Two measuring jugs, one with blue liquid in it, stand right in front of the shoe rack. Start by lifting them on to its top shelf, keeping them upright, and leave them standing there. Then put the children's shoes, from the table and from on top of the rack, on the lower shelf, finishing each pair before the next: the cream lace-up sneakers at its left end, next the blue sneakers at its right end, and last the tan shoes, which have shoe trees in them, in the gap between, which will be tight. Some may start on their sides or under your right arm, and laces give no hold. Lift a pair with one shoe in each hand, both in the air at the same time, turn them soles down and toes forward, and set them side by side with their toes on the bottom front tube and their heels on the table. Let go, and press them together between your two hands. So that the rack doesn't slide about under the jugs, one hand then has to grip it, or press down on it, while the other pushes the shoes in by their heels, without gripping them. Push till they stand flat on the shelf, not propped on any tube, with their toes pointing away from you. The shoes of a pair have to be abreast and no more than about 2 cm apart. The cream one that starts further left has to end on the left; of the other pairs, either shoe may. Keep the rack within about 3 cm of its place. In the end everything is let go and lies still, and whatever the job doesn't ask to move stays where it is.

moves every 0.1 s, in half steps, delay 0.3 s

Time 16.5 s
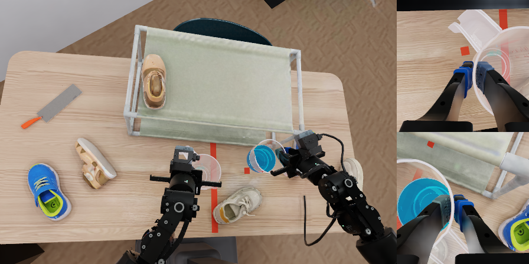C572 R586673290470577556593511535005e629634217 L523677277516586548599488489005e486643208

R499410518504506498497 L477404561508510502497
R505428526506508498497 L478424575508504502497
R506446532506508500497 L484440579508500502497e482458579
R507464528504506500497 L490454568e481454565
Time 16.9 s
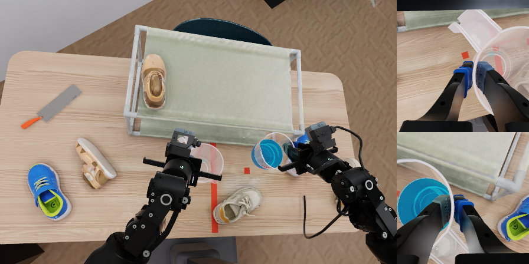C572 R584657291472578556594511532005e631631221 L520659282522586545597488477005e480639218

R508476540502508500497 L494464568504498502497
R513486551502510500497 L502470576504494502497
R513486553502512502497 L512476569
R511490557502512502497 L524478567502496498497e515466561
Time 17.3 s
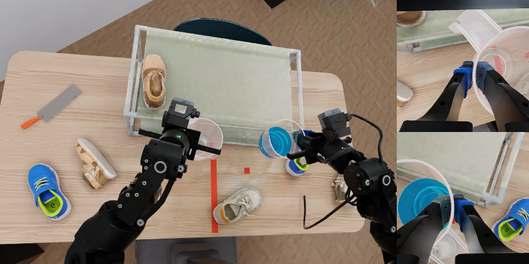C572 R585647296475577559596510528005e630630227 L517649295521586547597489476005e479633232

R509492563502512500497 L528484572502492498497e519462561
R507494556500510500497 L524484567504492502497
R505494558500508502497 L530484568504492500497
R507498562502510502497 L536492568502492500497
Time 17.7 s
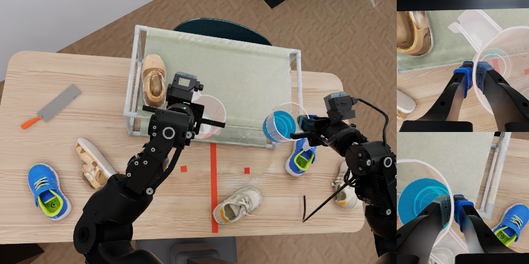C572 R588646306480576561598510519005e627631233 L519647307519586547597489480005e482629242

R505498558502510500497 L535494562502492500497
R503504554502508500497 L537500562502492498497e542472542
R503512556500508500497 L537506566502492498497e548470543
R502510538500506500497 L524504543
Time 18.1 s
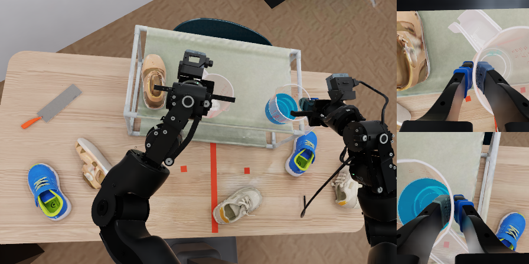C572 R591646318485577562599510511005e621631242 L525646321515586549599490487005e490625253

R495516518 L515508519
R496526506 L506522506
R496538500 L500534502
R498544494 L498538498
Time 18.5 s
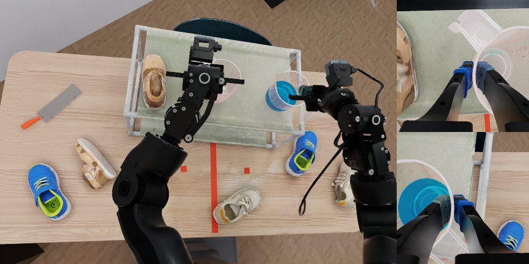C572 R592647325488576563599510507005e618631246 L529648329514585550599489491005e497622258

R496532494496500500523 L498524498498498502523
R498520496496500500523 L498510500498498502523
R498512498498500500517 L500504500500500502517
R498510498
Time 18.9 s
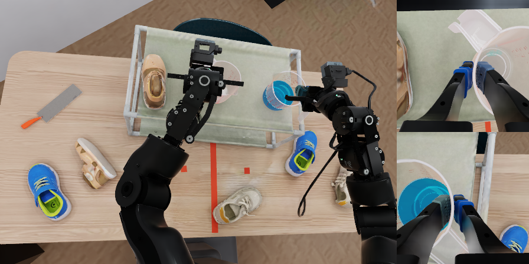C572 R592651326487575564599510507007e617632246 L530652330514585551599489490008e497623257

R498510496
R498510496 L496502500
R500510496
R503478486 L496478494
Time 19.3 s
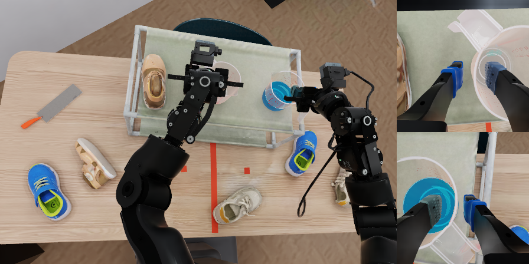C572 R592652326487575565599511507026e617633245 L530653330514585551599490490027e498624257

R505448474 L495456488
R528432467500500500506 L491442483
R550434463500502502506 L485438485
R570450462500506504516 L479448481504500498507
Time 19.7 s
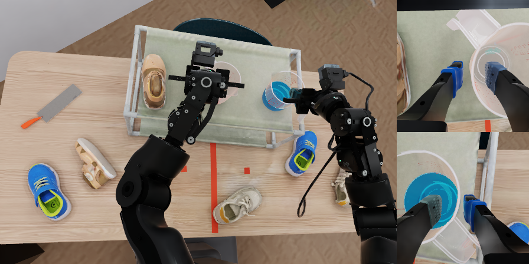C572 R591651324487577563599511508026e618632245 L531652329514586550599490490027e497623257

R574466460498506504513 L475456477506500498507
R574482456494506502507 L471460472506500498500
R552490471496506500500 L481474481
R552502471494506498511 L479480479504500498507e463484484
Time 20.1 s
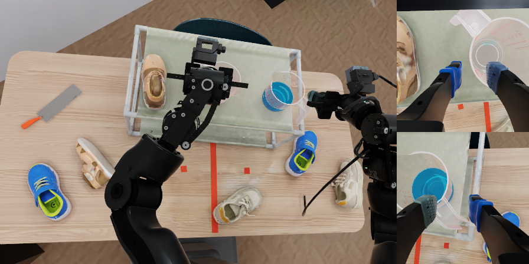C572 R599640317484577562599515507040e624629241 L529642325514585551599490489031e493621257

R554512461492504498511 L476478471504500498507e455482480
R571516454490506495507 L466470466506500502500
R569530454490504493510 L466468470506500500509
R565542453488504491509 L470474468504502500508
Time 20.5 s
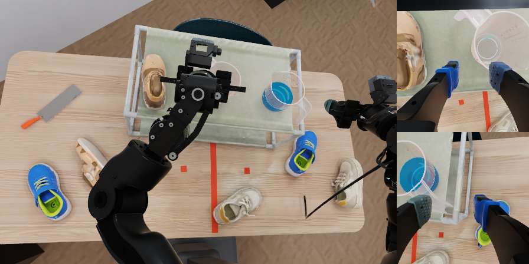C572 R608638310484578560598518503051e630626234 L526637320516583553599488488038e487619254

R561550451486504491505 L470480470504500500505
R542538466488504493500 L479490479
R538542468488504491507 L481498481502500500507e469484476
R540548466488502491507 L481502479502502500507e467484472
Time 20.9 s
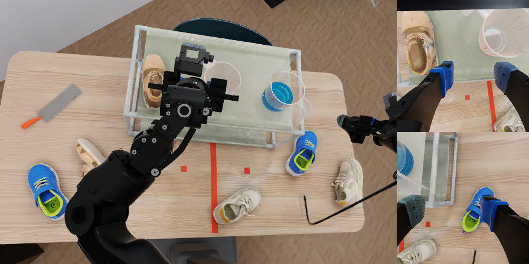C572 R621644302487582556599515500063e635623223 L520631313516581556599490486048e479617249

R546558458487502489505e498510468 L475504477
R532544470488502493500e495514478 L483500487504500500500
R526548471490502497506 L487512485502500500508
R532554468490502493506 L485520485502500502508
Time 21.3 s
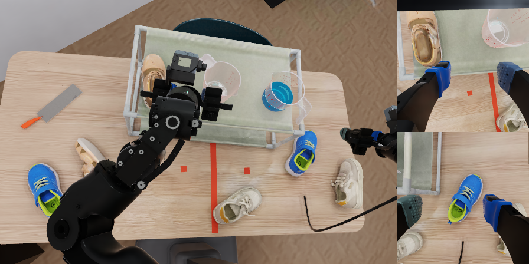C572 R628650297493585552600510498070e637621218 L517631310517581557598490486054e475616245

R540564460488504491500 L485526483500500502505
R524546469490502493500 L489518487
R524546469490502493505 L491526489500502502508
R532548468492502492505 L490536491500502504507
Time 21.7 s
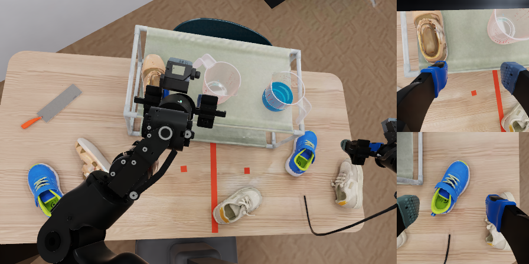C572 R634659292498588548600505497076e636623214 L515634308516579559599491485062e472616241

R538560458490504491500 L489550487
R526544467492502496500 L492536492
R524542463492502496505 L491538489498500504506
R532544462492504492505 L489542489500500504506
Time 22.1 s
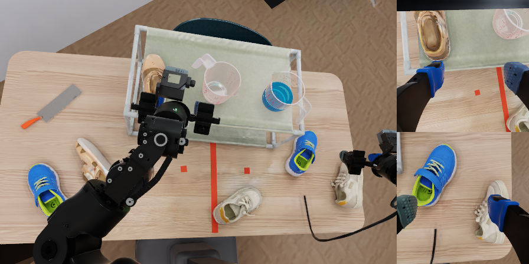C572 R641669285504590543600498495081e635624210 L513640306515579559599492485069e471618237

R537556452490504491500 L489552483498502506500
R522540465492502496500 L491538487
R522538461494504496500 L491536485496502504505
R530540456496504494500 L485540485498500504505
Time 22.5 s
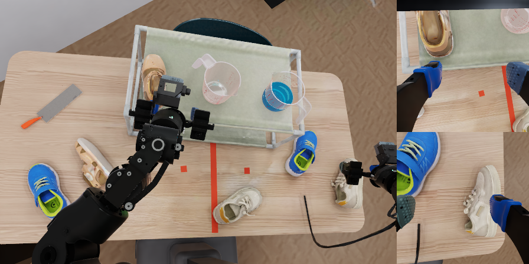C572 R647678279509592539600492493085e635625206 L511647305514579560599494485074e470620234

R533550446492504494500 L483548479
R522538457492504496500 L487538481496500504500
R518528465496502496500 L487532481496502504500
R516524469498502496500 L487526483
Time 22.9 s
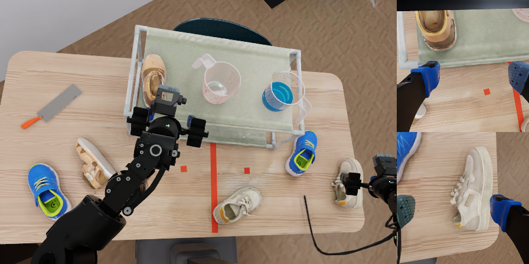C572 R651684272513592537599489492085e634625203 L510652303513580559599496484079e470621231

R516524467496502496500 L487526483498500504500e499508480
R513520473 L489520483e501510484
R511514479498502498500 L493514488498500502500
R509512482 L497514490
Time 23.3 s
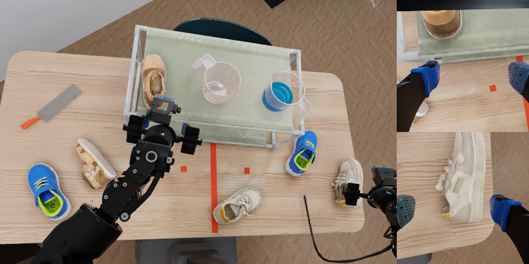C572 R655689266517592534598485491085e633626200 L507658301511580558599498484079e469622228

R507510486500502498500 L496510494
R509510486 L496508494
R509510486 L494510492498502502500
R509508486498500498500 L492510492
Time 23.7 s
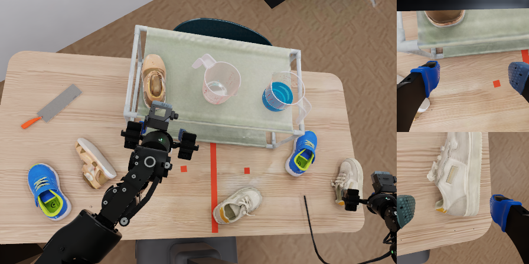C572 R657692262519592533598484490085e632626199 L506662298510582557599499484079e468623225

R505506490 L494506496
R502502494 L496502498
hold
hold
